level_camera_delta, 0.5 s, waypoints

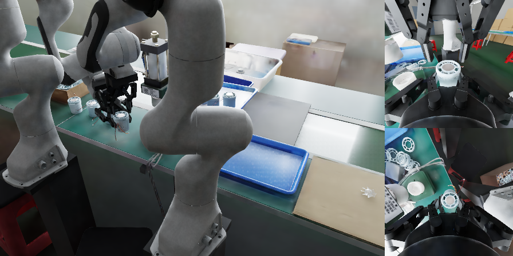R -263 580 977, 0 100 1, -82 0 -58, 56. L -271 640 980, 55 38 -75, -80 0 -59, 51. Camera 744, 0 57 82, 100 1 0

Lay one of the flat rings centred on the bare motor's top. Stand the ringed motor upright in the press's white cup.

R622485433499498499444 L527501539500482500460
